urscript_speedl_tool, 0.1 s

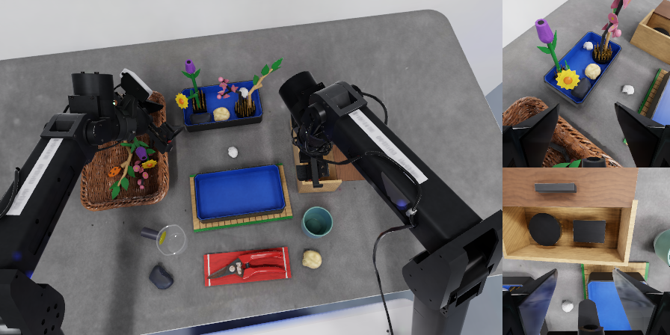R 116 634 275, 2 99 13, 7 13 -99, 66. L -174 609 347, 51 70 50, 69 0 -72, 69. Camera 743, 0 93 36, 100 0 0

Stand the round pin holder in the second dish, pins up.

speedl(in_tool([0.061, -0.110, 0.016, 0.07, -0.07, 0.03]), a=5) # right
rq_move(59) # right
speedl(in_tool([0.000, 0.000, 0.000, 0.00, 0.00, 0.00]), a=5) # left
rq_move(52) # left
